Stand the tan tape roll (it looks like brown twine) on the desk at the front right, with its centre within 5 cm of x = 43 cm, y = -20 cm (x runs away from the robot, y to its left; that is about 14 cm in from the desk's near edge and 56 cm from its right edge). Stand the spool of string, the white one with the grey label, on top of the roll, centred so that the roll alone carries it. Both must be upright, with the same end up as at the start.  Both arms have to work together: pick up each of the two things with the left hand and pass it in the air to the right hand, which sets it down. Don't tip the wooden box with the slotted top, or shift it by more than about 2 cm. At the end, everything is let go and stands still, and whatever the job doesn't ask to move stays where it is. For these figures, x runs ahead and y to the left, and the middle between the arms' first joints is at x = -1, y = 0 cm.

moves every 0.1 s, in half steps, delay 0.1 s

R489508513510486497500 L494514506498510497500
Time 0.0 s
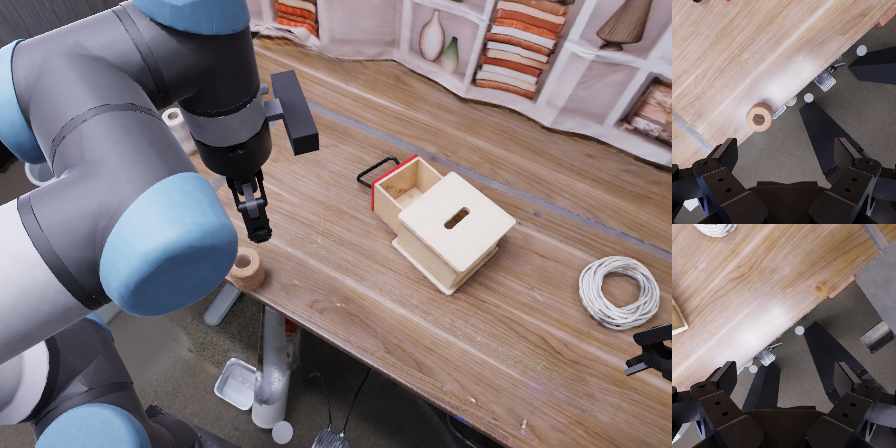C560 R579622267499600501533502406085 L473623327500600500531500405085

R478516526521472493500 L490530510498522492500
R460530548537450488500 L477560520494544485500
R444542563550434483500 L465588528493562479500
R433550577560420480500 L456614536492580473500
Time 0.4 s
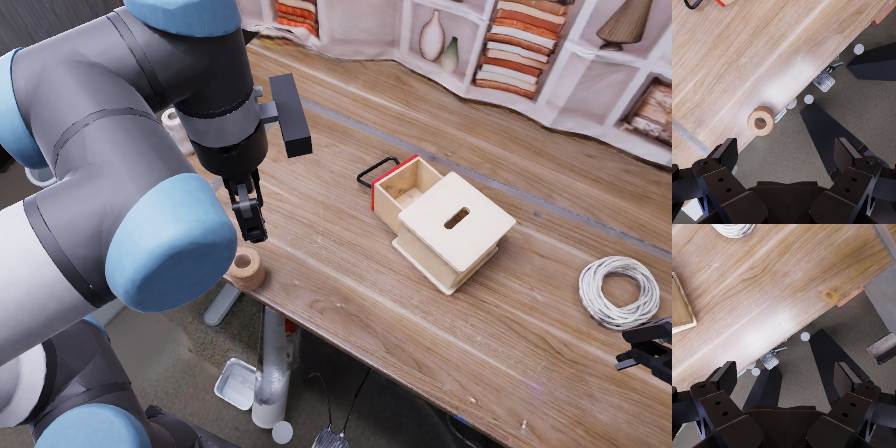C560 R577624270501599511545510411085 L472627329504600498519498402085

R425554583565412477500 L449630540490590469500
R421556588570408477500 L446638542489598465500
R419558589571408476500 L444644543488602463500
R418558587571408476500 L442646544488602463500
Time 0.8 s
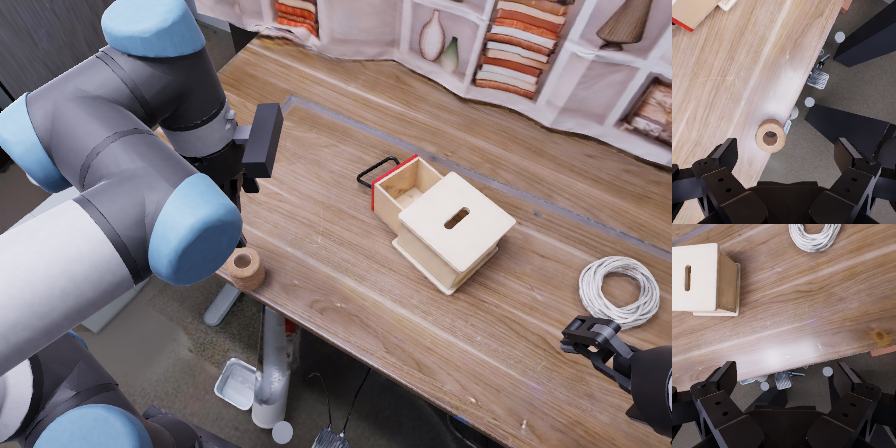C560 R568630281500592539575525439085 L466642334515598490481493402085

R418558587571408476500 L442646544488604463500
R417556585573406475500 L441644542488602463500
R417556585573406475500 L441642542487600464500
R416556584573406475500 L448622534490584469500
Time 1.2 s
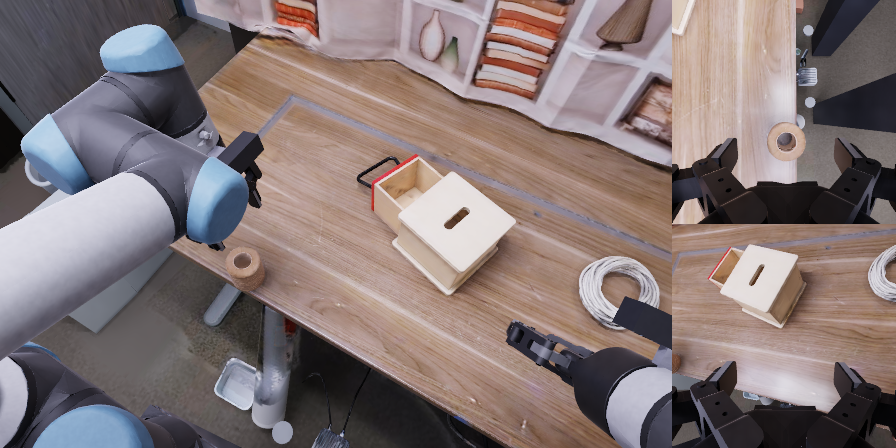C560 R558636292489577563594529481085 L460659340522595477441495420085

R416556584573408475500 L457602529490570474500
R415556582571408476500 L471570518494548481500
R415556582572408478500 L481544511496530489500
R421550572564416480500 L490526506496516493500
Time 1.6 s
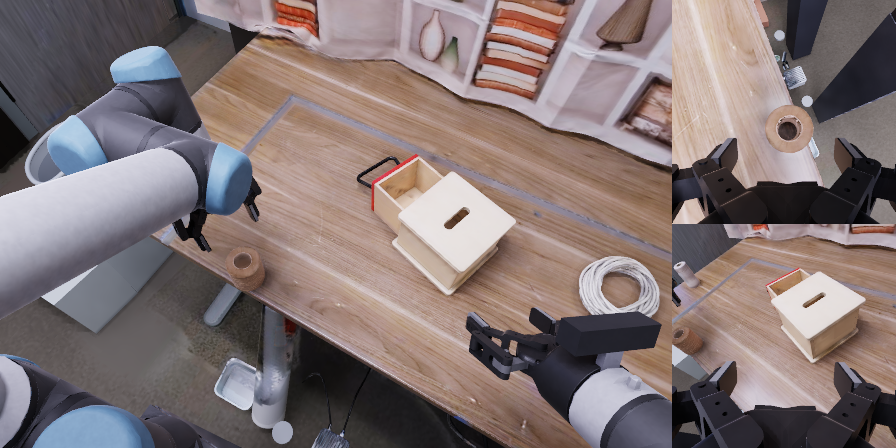C560 R549642302468558575595518527085 L455670343524591468421499439085

R428546563559426483500 L494514501498508497500
R447534544542448488500 L497508499
R463524528528466493500 L499504498
R478514514516482496500
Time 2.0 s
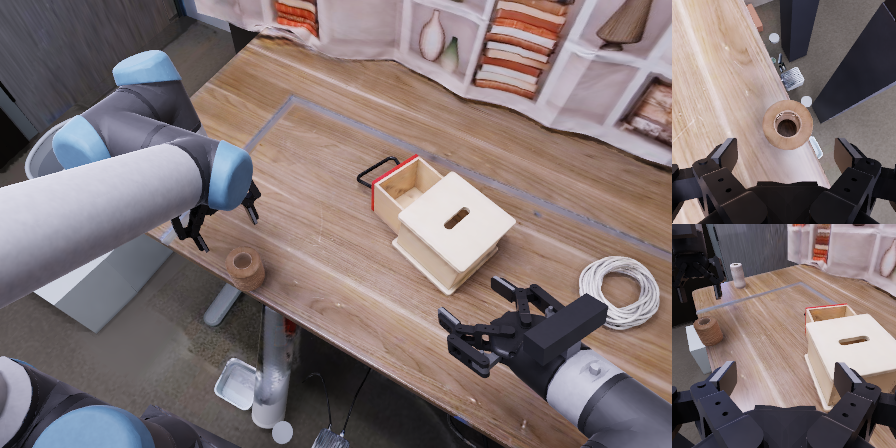C560 R541647310450544574584502555085 L454672343525591466419500442085

R488508507508490498500
R495504503
R496502500
hold
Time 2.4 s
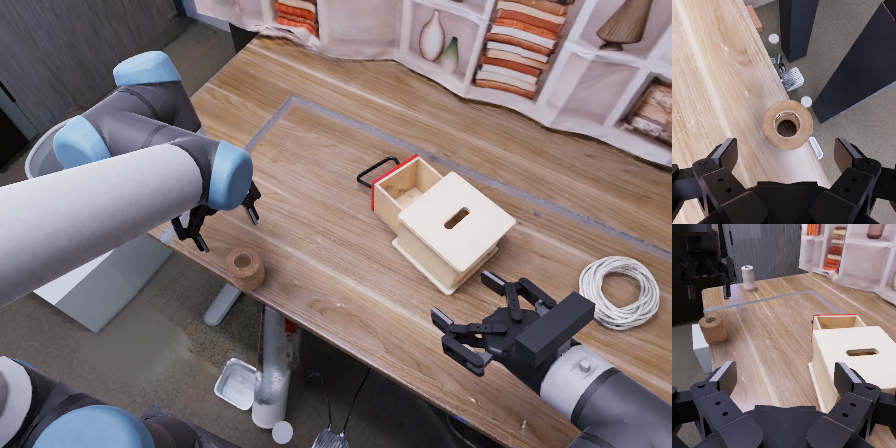C560 R540648310448542574581499558085 L454672343525591466419500442085

hold
hold
hold
L503518494
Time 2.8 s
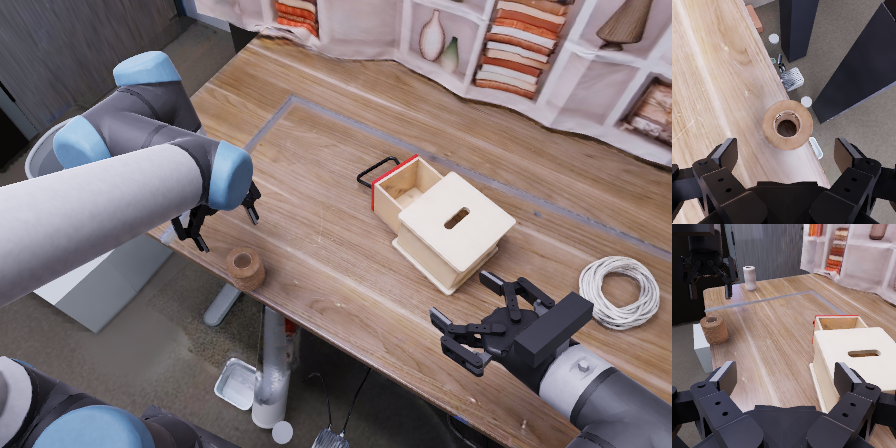C560 R540648310447542574581500558085 L454672343525591466419500442085

L507536487
L512562477
L519584469
L519584469
L517576472
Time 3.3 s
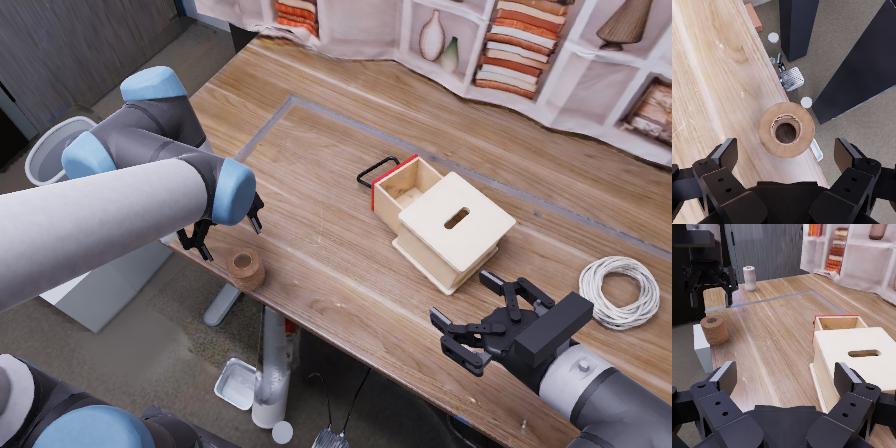C560 R539648310447542574581500558085 L456679341525591466419500442085

L514564476
L513554482
L510538485500500500485
L507524492500500500485
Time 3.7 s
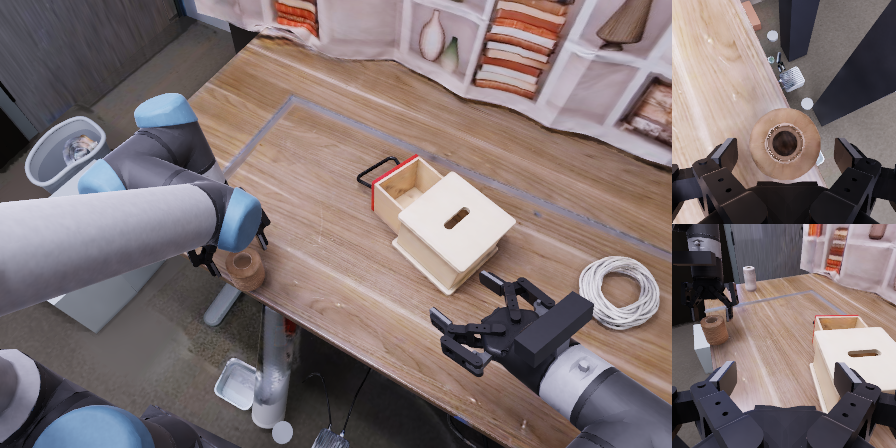C560 R540648310447542574581500558085 L457687338525591466419500442085

L504514495500500500476
L503506498500500500476
L502504499500502500460
L502502499500502500460
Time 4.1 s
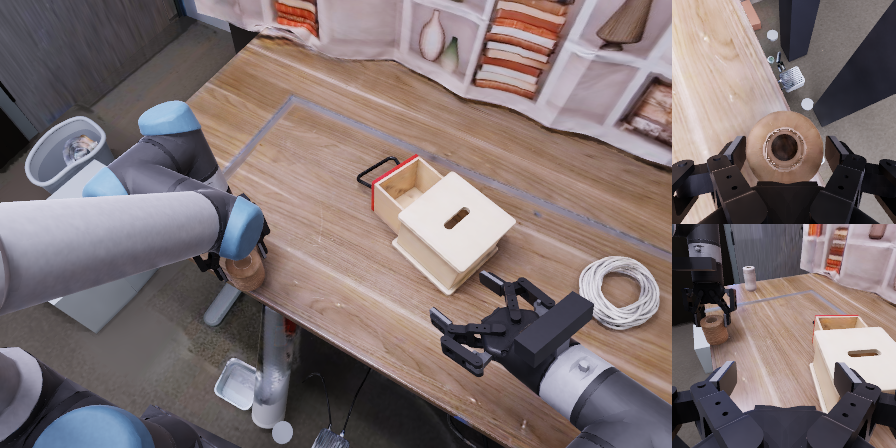C560 R540648310447542574581500558085 L457688337525591466419500441062

L500500500500502500460
L501500502500500500460
L500500500500500500460
L500500500500500500460
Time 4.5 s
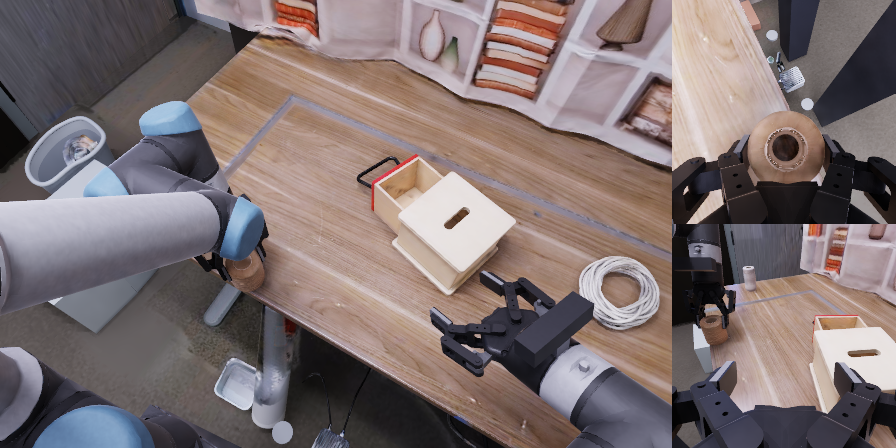C560 R540648310447542574581500558085 L458688337525591466419500442058

L500482500500500500460
L500464500
L509422500
L515386498
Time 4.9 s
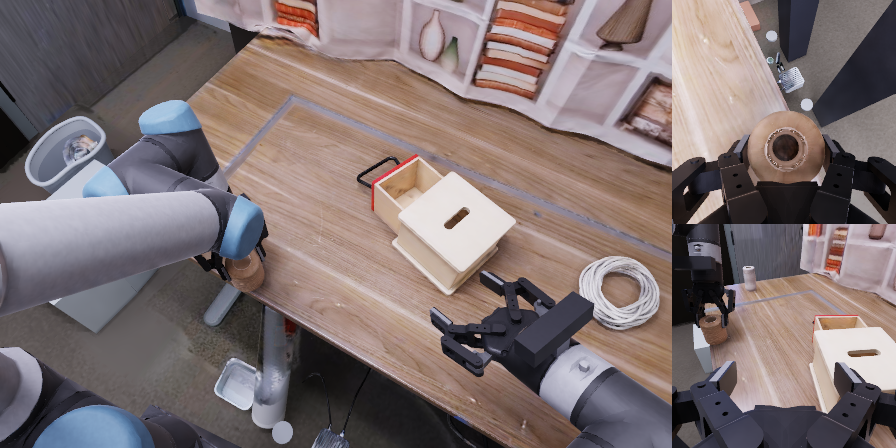C560 R540648310447542574581500558085 L458686337524591465419500442058

L554368490
L589360482
L629380473
L661400468
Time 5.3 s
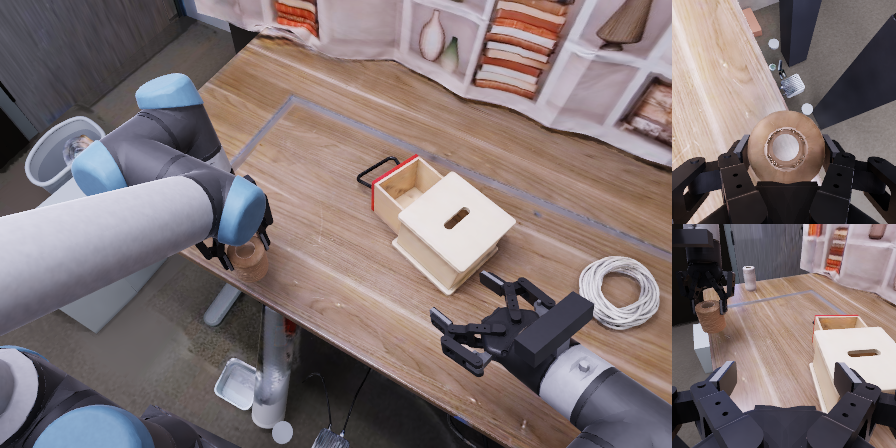C560 R540648310447542574581500558085 L465671336524591465419500442058

L680420461
L692432459
L698440456
L702442456
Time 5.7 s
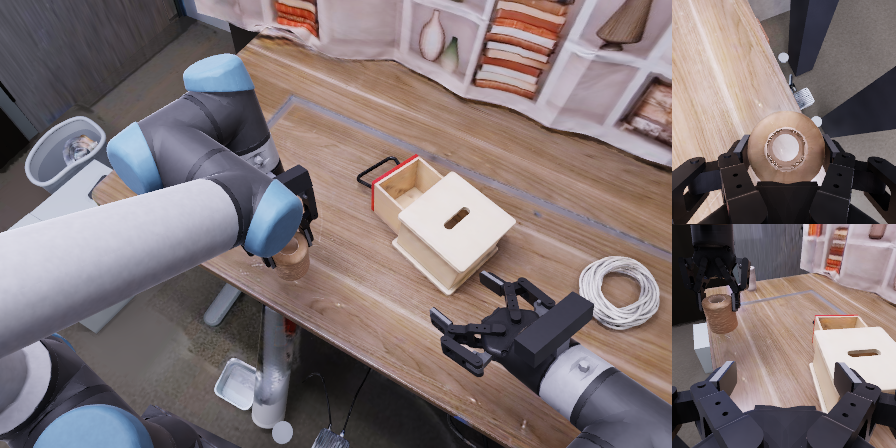C560 R540648310447542574581500558085 L486663331524591465419499442058

L702444456
L704446455
L696450457
L688452459
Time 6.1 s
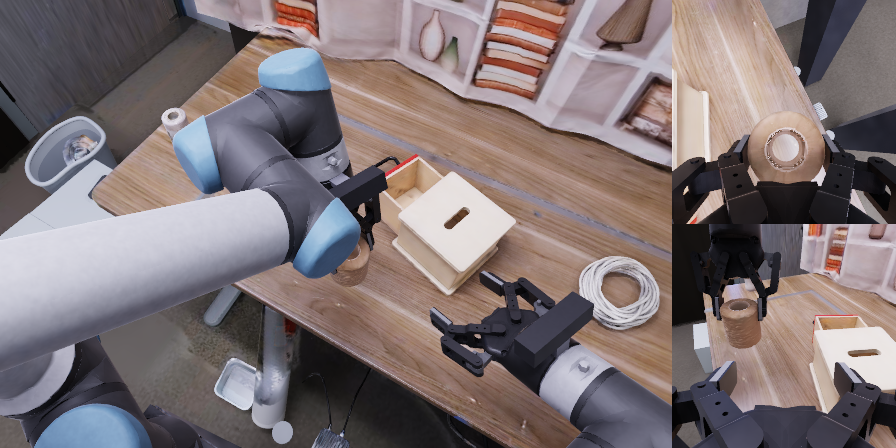C560 R540648310447542574581500558085 L510656326524591466419500442058

L658460467
L629466473
L588476481
L554484490
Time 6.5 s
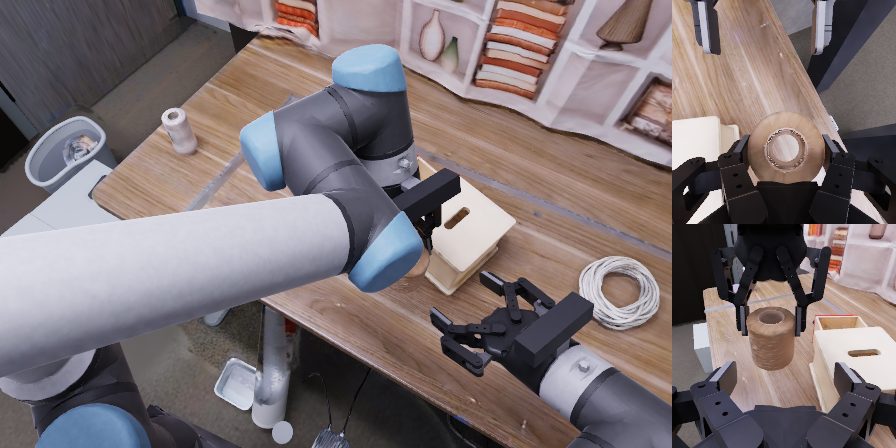C560 R540648310447542574581500558085 L528652322524591466419500442058

L529488495
L515492498
L507494501
L505494502
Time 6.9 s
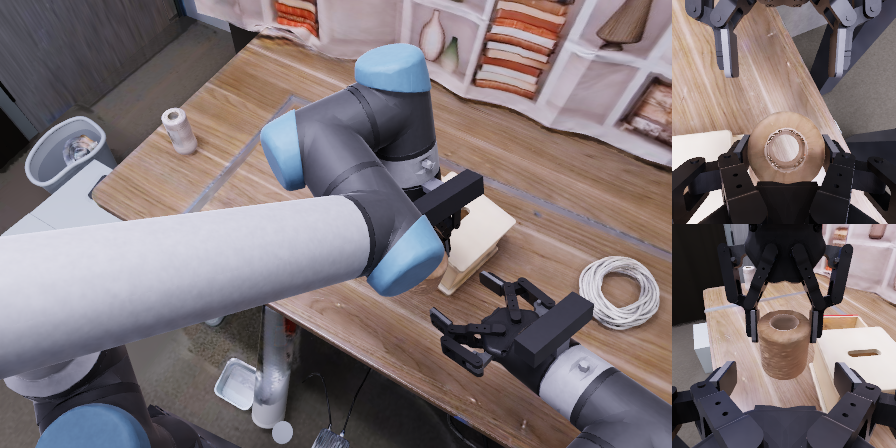C560 R540648310447542574581500558085 L532651321524591466419500442058

L504496503
hold
hold
hold
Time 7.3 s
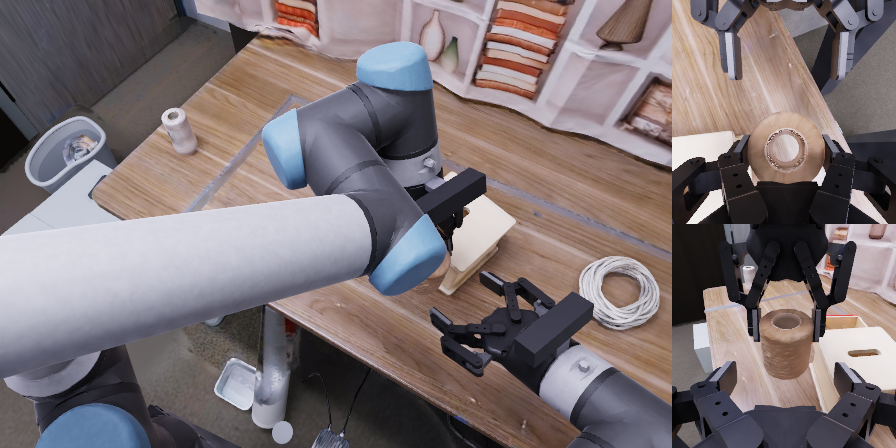C560 R540648310447542574581500558085 L532651322524591466419500442058

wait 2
R490510515
R480520530
R463534553
R450546571
R449546569
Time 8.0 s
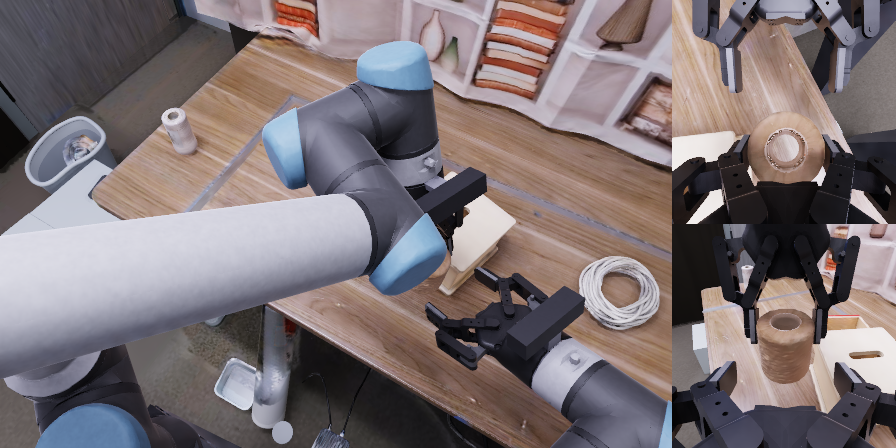C560 R537651315447542574581500558085 L532651322525591466419500442058

R453542563
R460534555
R466528546
R477520533500500500485
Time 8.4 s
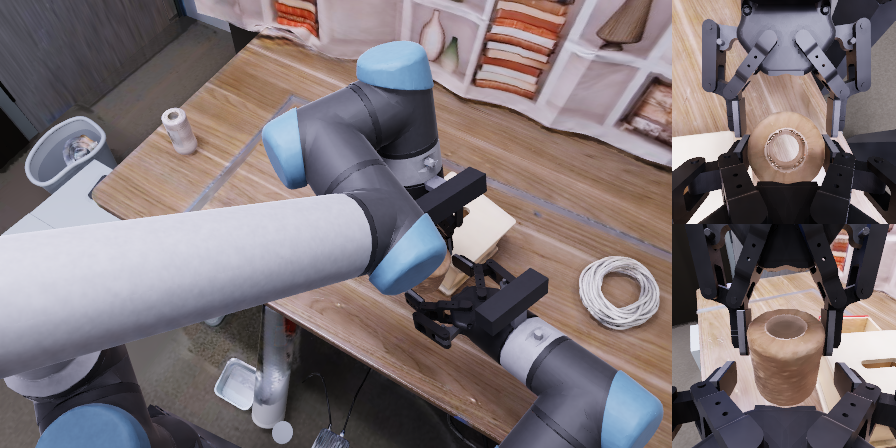C560 R532656322447542574581500558085 L532651322525591466419500442058

R487512521500500500485
R493506513500500500476
R499502507500500500476
R500500504500500500460
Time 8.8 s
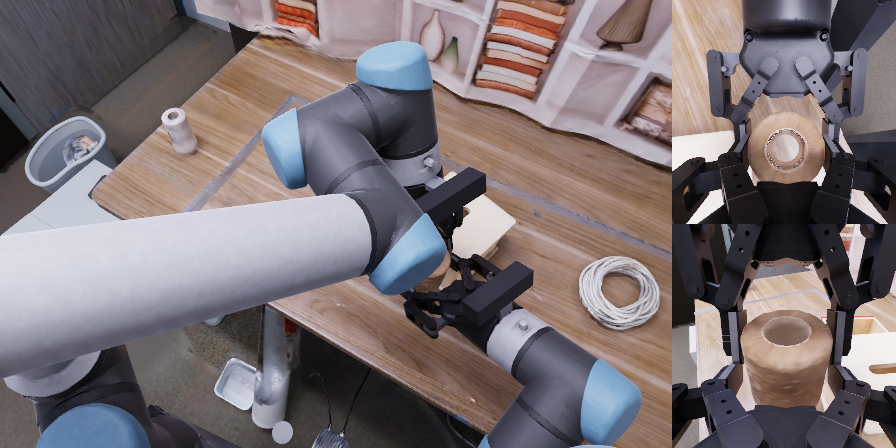C560 R530657324447542574581501558070 L532651322524591466419500442058

R502500503500500500460
R501498502502500499460
R501498502502500499460
R500498500502500499460
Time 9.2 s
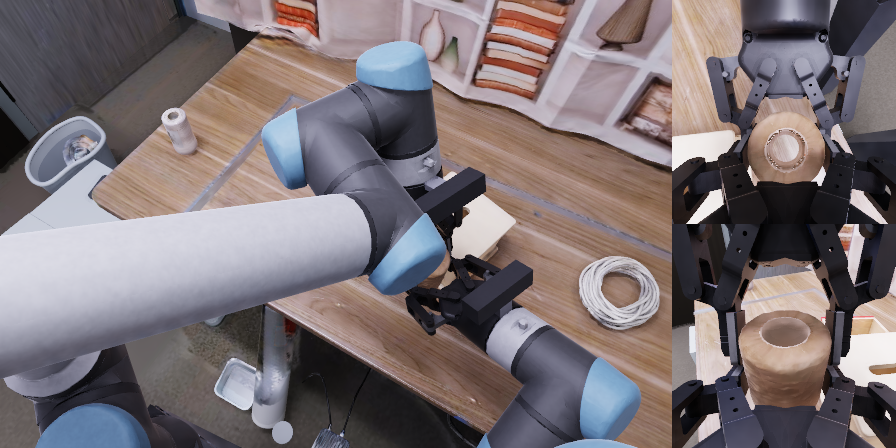C560 R530657324447542574581500558058 L532651322524591466419500442058

R500498500500500500460
R500500500500500500460
L499500498500500500527
L499500498500500500527
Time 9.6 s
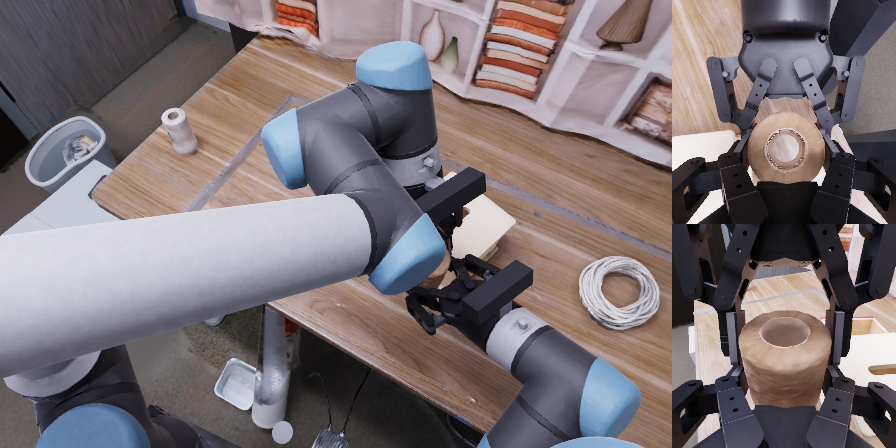C560 R530657324447542574581500558058 L532651322525591466419500442058

L499498498500500500527
L499498498500500500527
R512500484 L494480506500500500522
R524500468 L489464513500500500507
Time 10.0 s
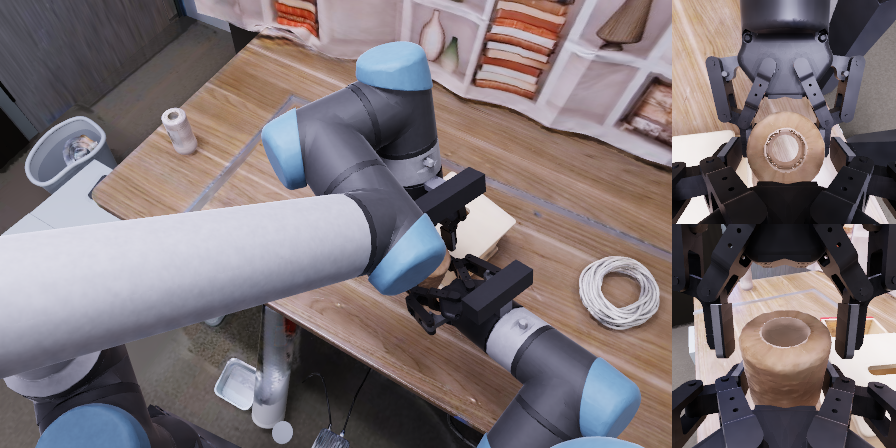C560 R530657324447542574581500558058 L532651322524591466419500442085

R558512444 L462448539
R587524426 L436436566
R622544416 L399452593
R645558412 L371472613
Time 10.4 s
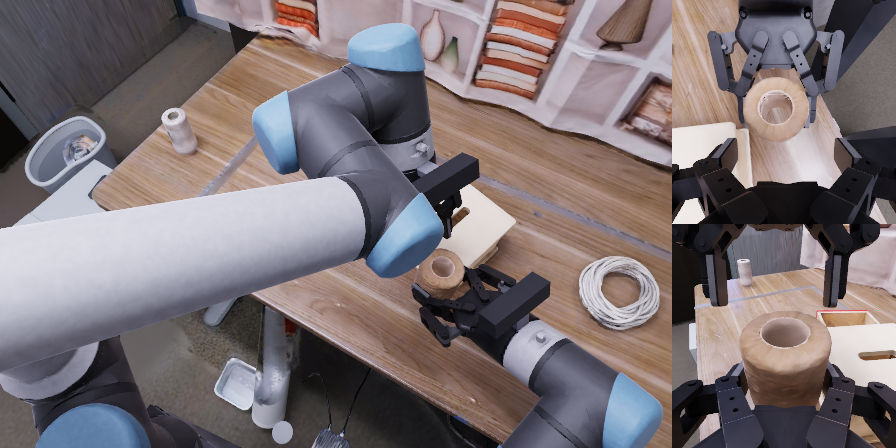C560 R538659318447543573581500558058 L527646327524591466419499442085

R662570412 L353496626
R670576414 L342510632
R673580417 L335522636
R676584418 L331528636
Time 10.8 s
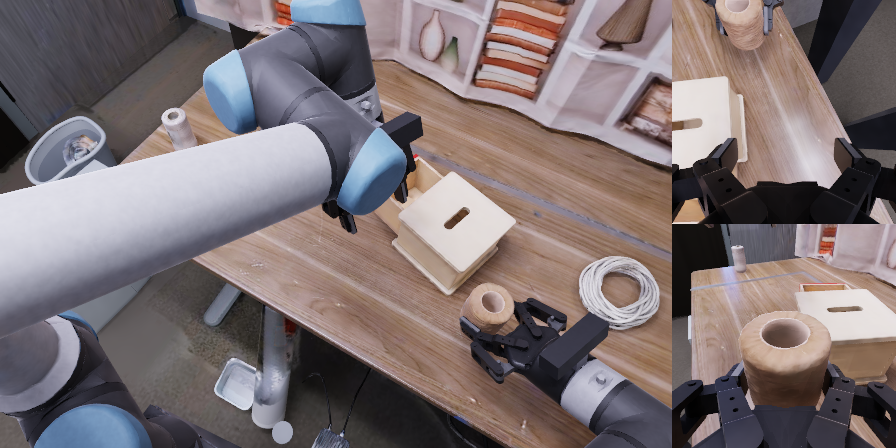C560 R558668308447543573581500558058 L509645342524591466419500442085

R659600425 L329530637
R644614433 L329532637
R605614450 L329532637
R572610464 L329534637
